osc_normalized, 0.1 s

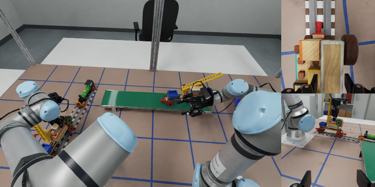R 404 -147 221, -21 93 -31, 97 25 8, 72. L 282 542 162, 2 1 -100, -13 -99 -1, 47. Camera -110 57 897, 67 3 -74, 6 -100 1

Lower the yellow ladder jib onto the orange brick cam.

[0.000, 0.000, 0.000, 0.000, 0.000, 0.000, -0.65, -0.001, -0.001, 0.032, 0.000, 0.000, 0.000, -0.65]
